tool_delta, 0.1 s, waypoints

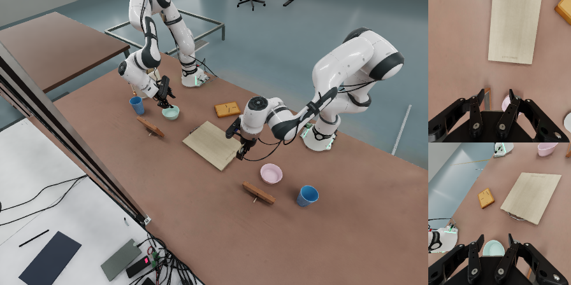R -256 840 945, 52 83 22, -12 33 -94, 65. L 145 853 574, -4 100 5, 59 -2 81, 66. Camera 1056, -1 80 60, 100 1 0

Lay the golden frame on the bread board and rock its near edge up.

R522489516498492496499 L500500499500499500499
